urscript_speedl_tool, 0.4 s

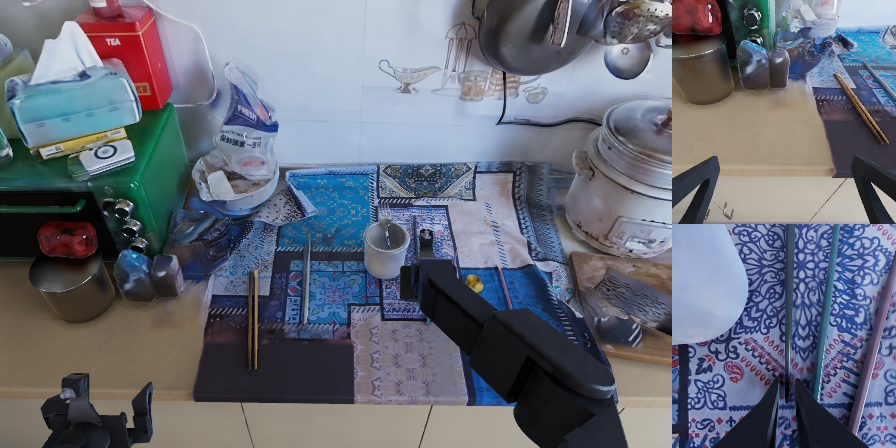R 181 857 655, 2 89 46, 100 0 -4, 12. L -338 747 375, 2 35 93, 100 -2 -1, 99. Camera 872, 0 71 70, 100 -1 0

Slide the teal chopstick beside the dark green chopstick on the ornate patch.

speedl(in_tool([0.033, 0.003, -0.032, 0.00, -0.02, 0.00]), a=5) # right
rq_move(183) # right
speedl(in_tool([0.000, 0.000, 0.000, 0.00, 0.00, 0.00]), a=5) # left
rq_move(2) # left
